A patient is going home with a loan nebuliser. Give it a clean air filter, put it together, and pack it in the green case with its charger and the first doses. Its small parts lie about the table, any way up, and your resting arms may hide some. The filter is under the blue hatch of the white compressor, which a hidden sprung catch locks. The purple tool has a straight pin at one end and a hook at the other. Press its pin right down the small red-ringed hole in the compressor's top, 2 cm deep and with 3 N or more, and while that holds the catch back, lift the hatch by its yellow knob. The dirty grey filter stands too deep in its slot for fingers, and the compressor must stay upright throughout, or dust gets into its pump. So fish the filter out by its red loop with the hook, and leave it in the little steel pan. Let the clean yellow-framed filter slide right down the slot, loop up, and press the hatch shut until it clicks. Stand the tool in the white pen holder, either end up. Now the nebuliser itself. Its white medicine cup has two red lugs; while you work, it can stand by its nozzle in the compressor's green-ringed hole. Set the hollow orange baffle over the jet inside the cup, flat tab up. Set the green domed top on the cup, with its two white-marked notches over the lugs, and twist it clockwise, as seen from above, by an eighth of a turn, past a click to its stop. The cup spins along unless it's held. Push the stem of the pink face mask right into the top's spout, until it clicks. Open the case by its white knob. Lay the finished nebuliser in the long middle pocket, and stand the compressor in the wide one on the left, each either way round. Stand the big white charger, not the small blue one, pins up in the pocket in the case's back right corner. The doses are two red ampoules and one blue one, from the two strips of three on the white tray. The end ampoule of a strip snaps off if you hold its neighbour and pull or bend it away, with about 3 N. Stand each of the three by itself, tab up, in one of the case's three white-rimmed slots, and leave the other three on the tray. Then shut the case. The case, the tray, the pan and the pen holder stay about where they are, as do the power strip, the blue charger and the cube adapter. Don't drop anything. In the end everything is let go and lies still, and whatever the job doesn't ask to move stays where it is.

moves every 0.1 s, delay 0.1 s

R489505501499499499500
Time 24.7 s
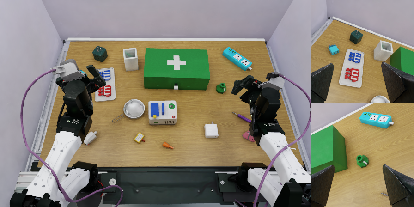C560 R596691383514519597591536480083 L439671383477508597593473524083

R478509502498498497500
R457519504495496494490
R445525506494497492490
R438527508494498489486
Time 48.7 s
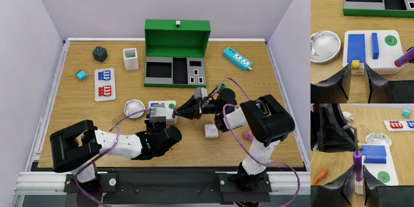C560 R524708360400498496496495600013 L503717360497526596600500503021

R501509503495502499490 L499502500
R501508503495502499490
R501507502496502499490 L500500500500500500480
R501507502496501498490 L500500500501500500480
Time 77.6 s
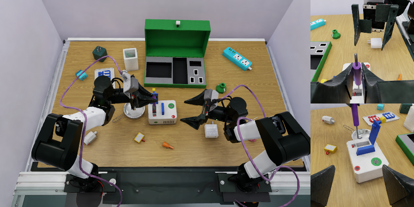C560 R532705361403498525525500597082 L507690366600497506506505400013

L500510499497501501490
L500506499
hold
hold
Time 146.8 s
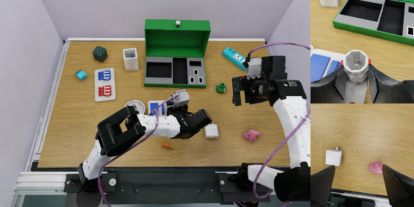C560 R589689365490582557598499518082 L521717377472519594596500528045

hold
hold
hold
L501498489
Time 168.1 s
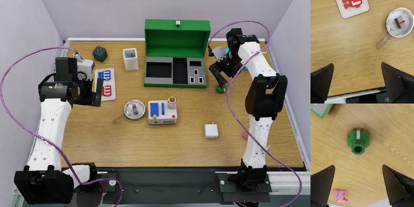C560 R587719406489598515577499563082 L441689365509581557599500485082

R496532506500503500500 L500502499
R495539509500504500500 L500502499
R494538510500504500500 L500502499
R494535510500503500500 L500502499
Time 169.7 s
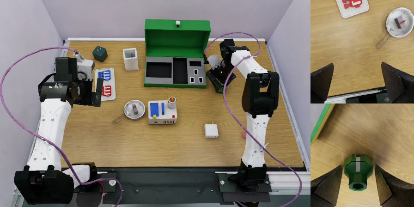C560 R585736408489598514579500561055 L441689365509581557599500485082

R501498502501500499460
R501498502501500499460
R501498502501500500460
R501498502501500500460
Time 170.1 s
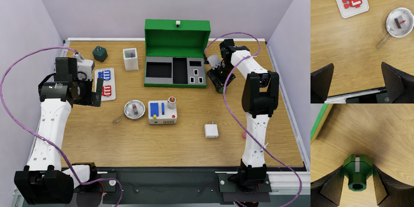C560 R585736408490598514580500561047 L441690365509581557599500485082

R500498502
R500498502
R500498502
R500498502
R500498502
R500498502
R500498502
R500498501
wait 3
R501488500
R503478500
R517472498
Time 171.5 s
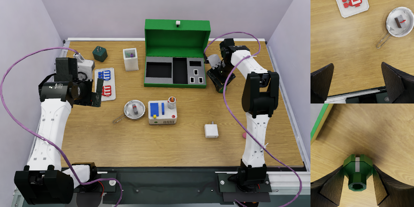C560 R585734410489598516580499561047 L441690364509582557599499485082

R531472494
R554477488497498499490
R571477487497497500490
R565477484499493500490
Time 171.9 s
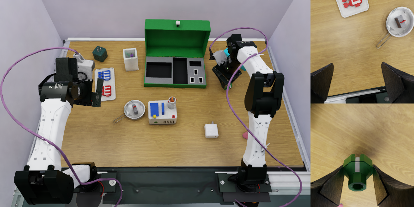C560 R597730409491598515581498559047 L441690364509582557599499485082

R549478480499489501490
R519482470499483501490
R497484462499478502490
R475489449498474503490
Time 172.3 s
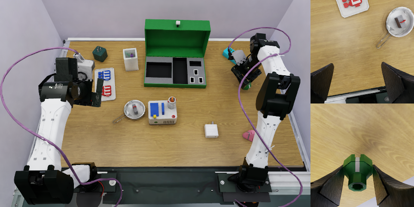C560 R611725401491599513575498566047 L441690364509582557599499485082

R463491447500471503490
R446494444501468503490
R436496443501467503490
R433498443501467503490
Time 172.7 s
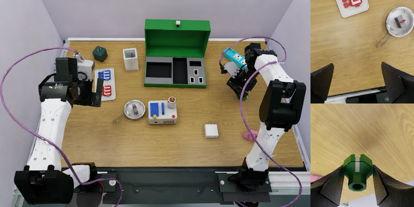C560 R595723384488599508553500585047 L441690364509582557599499485082

R435501443501469503490
R437502441500470503490
R437503439500471502490
R434504440499472502490
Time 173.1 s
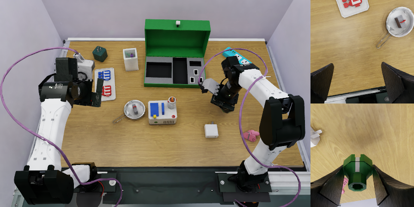C560 R577722369486599506527498596047 L441690364509582557599499485082

R433505440498473502490
R434507445497478502490
R436509449497483501490
R438510458497489501490
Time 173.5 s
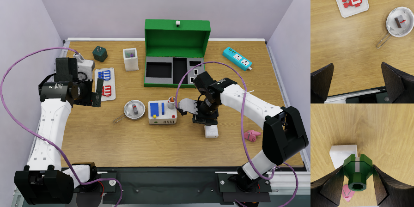C560 R554722354483599502496497600047 L441690364509582557599499485082

R440511465497492500490
R438514476496497499490
R433513486497500499490
R432510492
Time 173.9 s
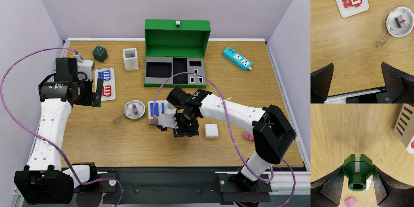C560 R532726345483599497484500599047 L441690364509582557599499485082

R437509494500503500490
R456511495500503499490
R472514496499503499490
R489517497499503498490
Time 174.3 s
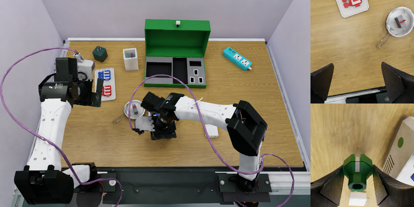C560 R514728344482598498484499599047 L441690364509582557599499485082

R495519498499502498490
R497520500
R499522500
R501518499
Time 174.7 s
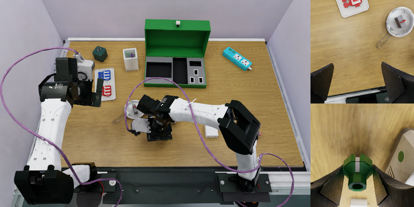C560 R511732345481598499485499599047 L441690364509582557599499485082

R504515497
R508513495498501497490
R509512494498501496490
R510512494498501496490
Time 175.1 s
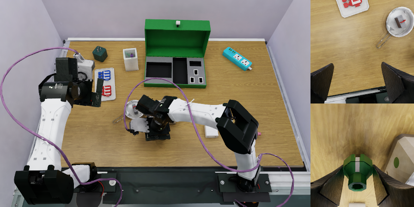C560 R510733345480598500486497599047 L441690364509582557599499485082

R511512493498501496490
R510511494498500496490
R506507496499500497490
R501503499
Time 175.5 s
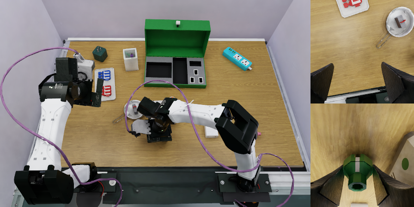C560 R513736344483599498486500599047 L441690364509582557599499485082

hold
hold
hold
hold
R500499500500500500514
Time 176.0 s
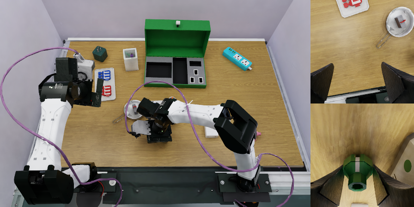C560 R513736344484599498486500599047 L441690364509582557599499485082

R500499500500500500512
R500499500500500500511
hold
hold
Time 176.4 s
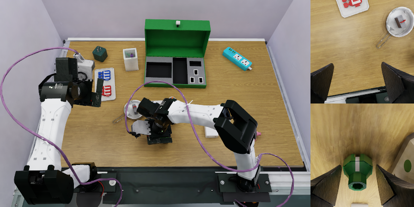C560 R513736344484599498486500599058 L441690364509582557599499485082

hold
R502489501
R504478501
R507464502 L510505497501506500500
R506450504 L520510493502512499500
R511442507502505504500 L541519487504524498500
R519440509503509506500 L556520485508533496500
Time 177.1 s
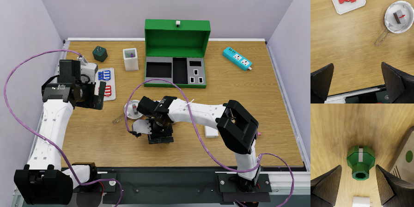C560 R514729343485599497486501599058 L446695361514584552597498477082

R541443514504522507500 L569521485512541493500
R557445520504532509500 L575522486514544491500
R570449521505540510516 L577523487514546490500
R574453520504543510516 L580522488515546489500
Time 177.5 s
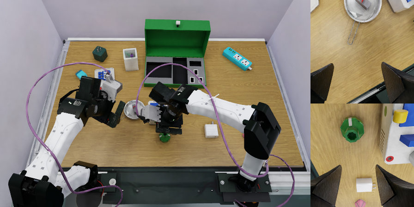C560 R528712349476597507512496599062 L466707352539581543579494439082

R573459519505544510520 L581520489516546487500
R572464518505544511509 L582520490516546485500
R574470518505545511506 L577518491514542485500
R576472519506546511500 L572515493514539485500
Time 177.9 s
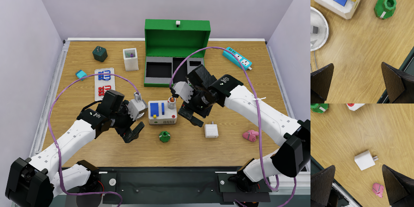C560 R554698356473592528560493580081 L490721343563575521539493408082

R577475520507547512500 L558505497513531485500
R578478521508548512500 L547498500512524486500
R571482519509543511500 L531491504510515488500
R562484519510538510500 L521489504508510491500
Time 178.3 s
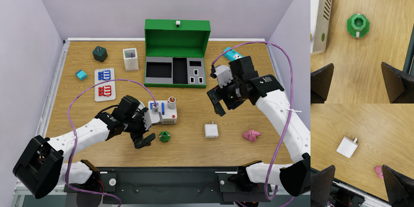C560 R577692361482588545589495544081 L500724342571569512520496402082

R543487517509528508500 L514490503506506493500
R530489516509520507500 L510492502504505494500
R514492512507511505500 L509493501503504495500
R505493509507505504500 L507494500502504496500
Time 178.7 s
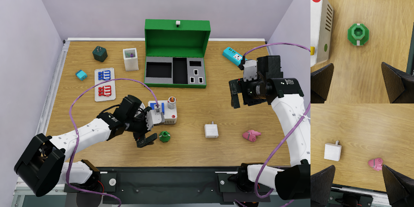C560 R589690364491585553598498520081 L502723343574566512517499401082

R500494507506502503500 L506495500502503497500
R499494506505501503500 L504497500501502498500
R500494506505500502500 L502498500
R500495506505500502500
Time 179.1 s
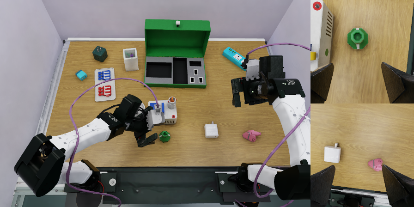C560 R589690364491584554598499518081 L504722343576564511514500401082

R500495505505500502500
R500496504503500501500
R499498502
hold
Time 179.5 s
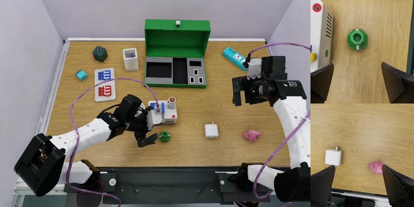C560 R589689365490582557598499518081 L504722343576564510514500401082

hold
hold
hold
L511506502500500500488
L522512503500500500488
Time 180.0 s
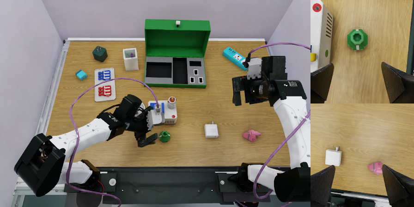C560 R589689365490581557598499518081 L504722343576564510514500401079

L534520505501499500485
L540523510502497500493
L531520515504495499495
L522515518505493497500
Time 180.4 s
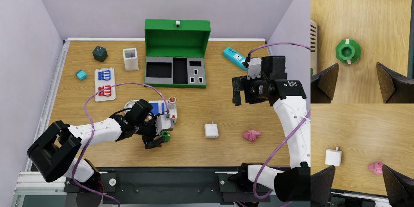C560 R589689365490582557598499518081 L514732340575566504508497400065

L512509518505493497500
L506511513503494499500
L503506509502495499500
L501502507502495499500
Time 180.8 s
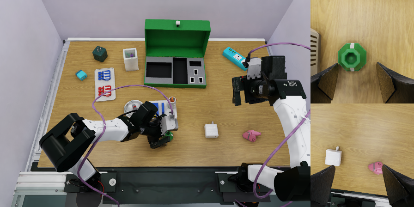C560 R589689365490582557598499518081 L517735343576564508511499401065

L500500506502496500500
L500500506501496500500
L500500505501496500491
L500500505501496500491
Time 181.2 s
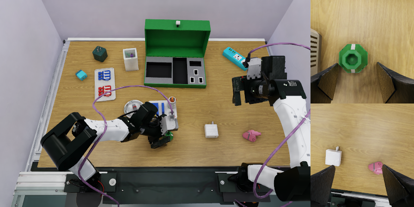C560 R589689365490582557598499518081 L517735343577564509511500401062

L499500504501497501493
L499501503
L499501501
hold
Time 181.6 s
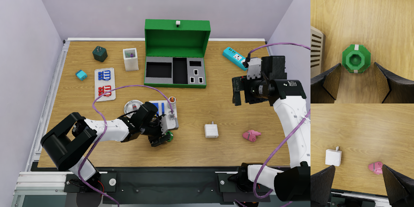C560 R589689365490582557598499518081 L517735344576564511514501401055

L500500500500500500460
L500500500500500500460
L500500500500500500460
L500500500500500500460
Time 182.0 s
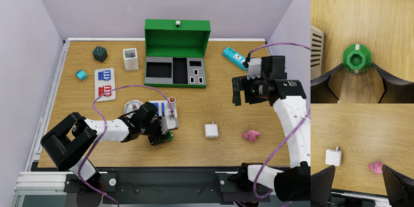C560 R589689365490582557598499518081 L517735344576564512514501401047

L500500499500500500460
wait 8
R490502502504496504500 L499489500
R481505503507492507500 L499477500
R461511505515483514496 L499456503
R444517506520475520500 L500436508500498499490
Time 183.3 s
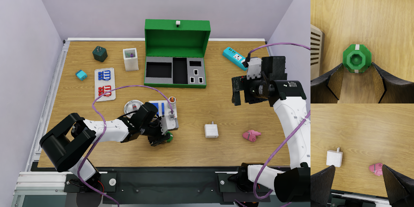C560 R586690366485579560598502521081 L516733343575566511514500401047

R429520509525467525493 L504415515501497497490
R422515515529463527495 L501408515500497498490
R417511519532459528493 L496413517498496500490
R415506518535456528495 L492420520497494502490
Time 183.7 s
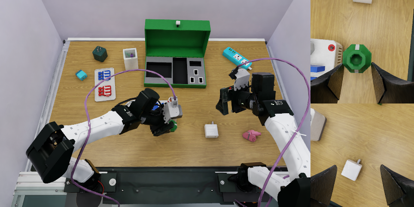C560 R567701366452561563585517549073 L520706349579560515516504401047

R416502517536454527500 L492443535497491502490
R417500514537453526500 L495463548497488502490
R425496510536456523500 L497489556496487502490
R432492505536458522500 L499502557496487502490
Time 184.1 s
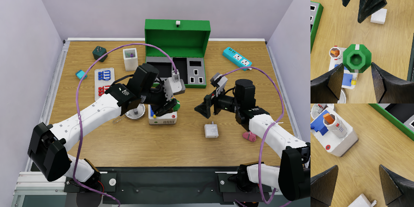C560 R543710373416531545552518584070 L521691364576560524527503404047

R447489499531465518500 L499508542499490500490
R461486495527473514500 L500507530501493498490
R478479492521482510500 L501507519503496497490
R487479493516488507500 L501511515504497497490
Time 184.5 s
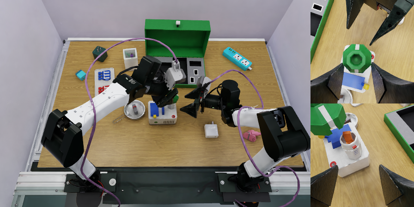C560 R532710374405513529530506595070 L521696371574561527533502406047

R493484494511492505500 L499512512503498498490
R496490494507495503500 L499507511502498498490
R497494495504496502500 L500498511503498498490
R497496494503496502500 L500495511503498498490
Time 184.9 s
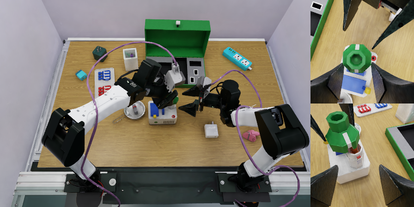C560 R531707374404510527527501596070 L521699371574561528533502406047

R498498494502497501500 L499496510502498498490
R499500496 L498497509
R500502497 L498497508
R500503498 L499498505
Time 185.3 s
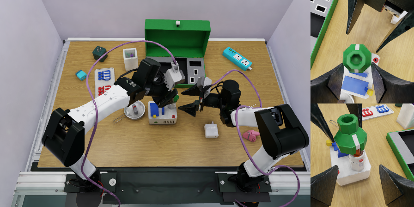C560 R530706373403507524524499597070 L521698373575559530535503406047

R501504498 L501499502
R501504498
R501504499
R501504499
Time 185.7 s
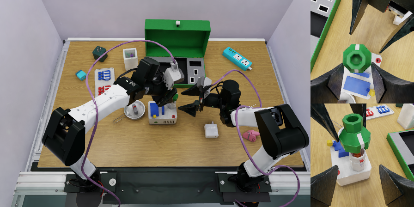C560 R530706373403507524524499597070 L521699374575559530535503406047

R501504499 L501498500
R501503499 L501498500
R501502500 L501498499
L501498500
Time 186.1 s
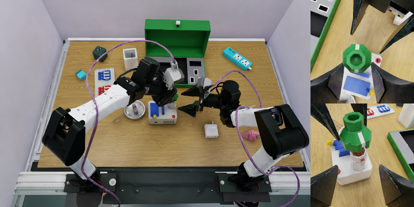C560 R530706373403508524524499597070 L521699374575559530535503406047

L501498500
L501498500
L501502500499502501490
L502505502498504503490
L502508502497505503490
L502510500497505503490
L499511497498505502490
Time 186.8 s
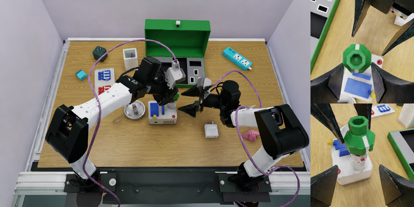C560 R530707373403508524524500597070 L522701375574561528534502406047

L498511496499504501490
L498508496499504501490
L498508496499503501490
L498508496499503501490
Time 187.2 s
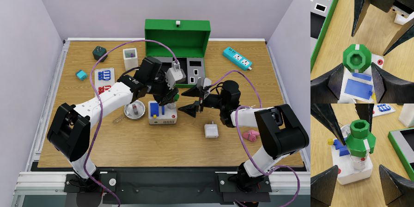C560 R530707373403508524524500597070 L522701375574561527533502406047

L498508496499503501490
L497508496499503501490
L498508496499503501490
L498508496
L498507496
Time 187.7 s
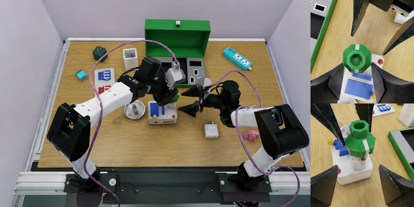C560 R530707373403508524524500597070 L522702375574561526531502405047

L499504497
hold
hold
hold
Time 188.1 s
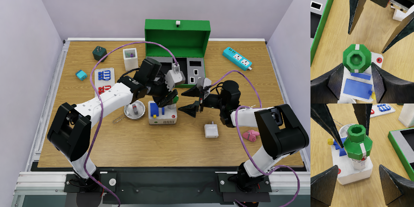C560 R530707373403508524524500597070 L522704374575562525530501405047

hold
R494507502500501500482 L500502500
R488514503500503500482 L500504500498499501490
R482521505500504500486 L500507501
R480524506500505500500 L500508501498499501490
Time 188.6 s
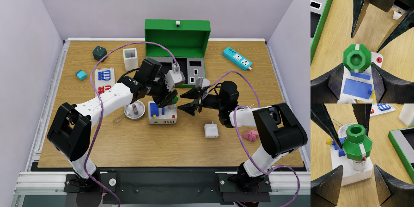C560 R527711373403510524524501597053 L522704374574563524530501405047

R483518507501504501500 L500509501
R486512508503504502500 L500508501498499501490
R490506508503503502500 L500509501499499500490
R491502507503502502500 L500510501500499500490
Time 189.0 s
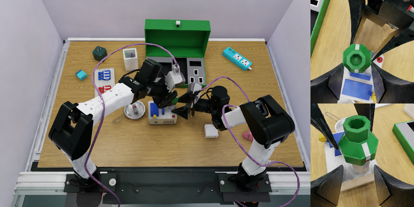C560 R523718374404511527527500596052 L521707374573564523530500405047

R494499506502501502500 L500508501
R495499505 L501504502
R496499504 L500502500
R496499504 L500503500
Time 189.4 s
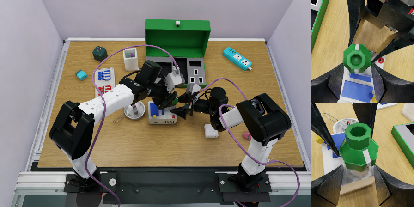C560 R522718374404510527527499596052 L521708374574563524530501405047

R497499504 L500503500
R497499504 L500502500
R497499504 L500502500
R497499503 L500503500
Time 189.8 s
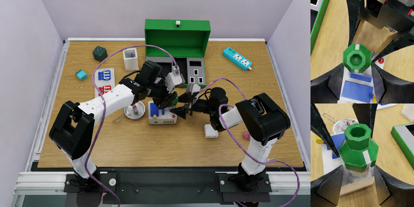C560 R522718375404509528528499596052 L522708375574563524530501405047

R498500502 L500502500
L500502500
L499503500
L499502500
